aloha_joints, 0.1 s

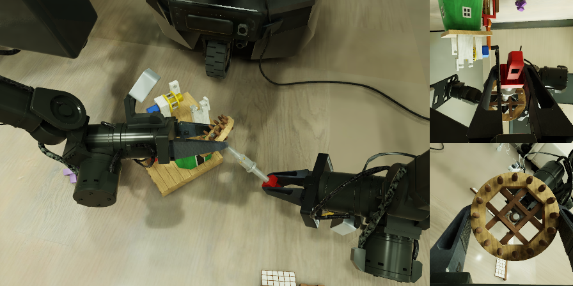R joints 44 111 -81 -7 49 -126, 243 93 256, -28 96 2, 78 22 58, 75. L joints 2 92 -61 8 -63 -66, 265 197 192, -17 -87 -46, 98 -18 -2, 20. Camera 516 163 642, -56 -14 -82, -25 97 0
[0.041, 1.597, -1.059, 0.147, -1.100, -1.158, 0.20, 0.770, 1.944, -1.418, -0.128, 0.850, -2.196, 0.75]

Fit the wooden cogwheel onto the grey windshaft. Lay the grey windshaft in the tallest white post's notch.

[0.016, 1.582, -1.028, 0.108, -1.087, -1.185, 0.00, 0.770, 1.944, -1.418, -0.128, 0.849, -2.196, 0.34]
